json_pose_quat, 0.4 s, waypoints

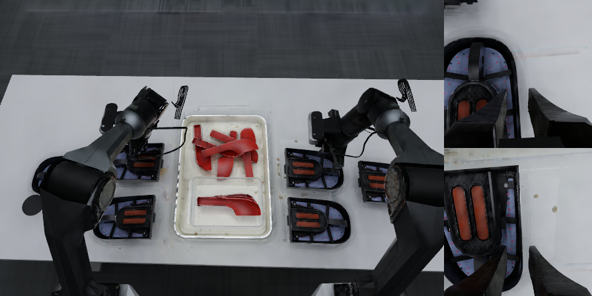R 374 -261 68, 0 28 -96, 100 -7 -2, 24. L 404 252 73, 7 40 -92, 99 -11 3, 24. Camera 1 -2 856, 43 1 -90, 0 -100 -2
{"right": {"position": [0.374, -0.261, 0.068], "rotation": [0.105, -0.727, -0.672, -0.097], "gripper": 0.024}, "left": {"position": [0.404, 0.252, 0.073], "rotation": [0.126, -0.726, -0.656, -0.163], "gripper": 0.024}}

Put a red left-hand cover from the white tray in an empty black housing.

{"right": {"position": [0.340, -0.282, 0.103], "rotation": [0.053, -0.873, -0.475, -0.097], "gripper": 0.025}, "left": {"position": [0.410, 0.207, 0.091], "rotation": [0.101, -0.871, -0.458, -0.144], "gripper": 0.025}}
